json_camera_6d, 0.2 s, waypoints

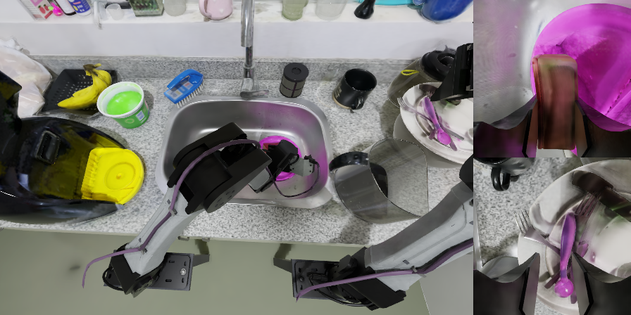R 505 -152 466, 0 -9 100, 100 -1 0, 37. L 159 -23 731, 52 -33 79, 6 93 35, 34. Camera 715, -2 -43 -90
{"right": {"position": [0.505, -0.152, 0.466], "rotation": [-0.007, -0.996, -0.090, 1.000, -0.007, -0.002], "gripper": 0.037}, "left": {"position": [0.159, -0.023, 0.731], "rotation": [0.851, 0.141, -0.506, 0.055, 0.934, 0.354], "gripper": 0.034}}

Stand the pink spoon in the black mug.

{"right": {"position": [0.515, -0.155, 0.477], "rotation": [0.066, -0.996, -0.066, 0.996, 0.069, -0.049], "gripper": 0.032}, "left": {"position": [0.158, -0.023, 0.732], "rotation": [0.851, 0.135, -0.508, 0.054, 0.939, 0.339], "gripper": 0.028}}
